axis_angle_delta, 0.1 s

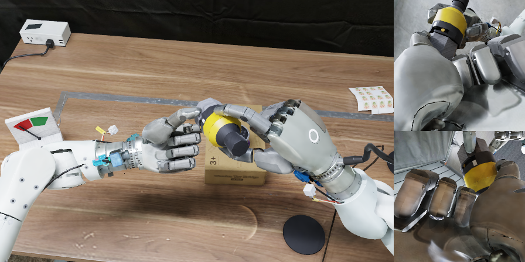R 412 43 346, 36 91 -23, -29 -12 -95, 54, tips -47 -135 234, -45 -200 235, -13 -144 130, 6 -146 130, 25 -150 123. L 439 69 336, -20 -63 75, 20 -78 -59, 48, tips -40 135 237, -40 193 237, -12 143 138, 9 144 134, 28 149 125. Camera 25 52 849, 60 6 -80, 9 -100 0

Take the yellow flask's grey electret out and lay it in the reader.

right position: 0.1 -0.1 0.2; rotation: -0.82 -0.47 0.34 9.9; gripper: 1.1; thumb: 0.0 0.0 0.0; index: 0.0 0.0 0.0
left gripper: 0.0; ring: 0.0 0.0 0.0
